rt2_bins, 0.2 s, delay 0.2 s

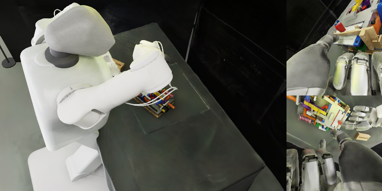R 427 5 212, -7 -8 -99, -100 -5 8, 24, tips -48 -79 197, -45 -110 197, -27 -77 97, -8 -80 92, 11 -86 81. L 388 79 71, 74 -67 -6, -7 1 -100, 18, tips -45 80 193, -46 106 193, -27 78 99, -5 79 94, 13 85 84. Camera -59 -776 1223, 29 53 -80, 89 -46 1

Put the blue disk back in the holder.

0 128 128 128 128 128 128 182 128 128 128 128 128 128 128 128 128 128 128 128 128 128 128 128 128 128 128 128 128 232 128 128 128 128 128 128 128 128 128 128 128 128 128 128 128
